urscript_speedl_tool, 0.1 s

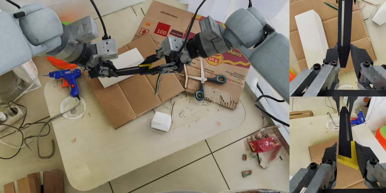R -7 821 378, -85 50 -14, -17 -1 99, 25. L -84 819 367, 44 89 8, 17 0 -98, 18. Camera 982, 0 94 34, 100 0 0

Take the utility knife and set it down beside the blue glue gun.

speedl(in_tool([-0.001, -0.004, -0.001, 0.00, 0.00, 0.00]), a=5) # right
rq_move(68) # right
speedl(in_tool([0.000, 0.000, 0.000, 0.00, 0.00, 0.00]), a=5) # left
rq_move(255) # left
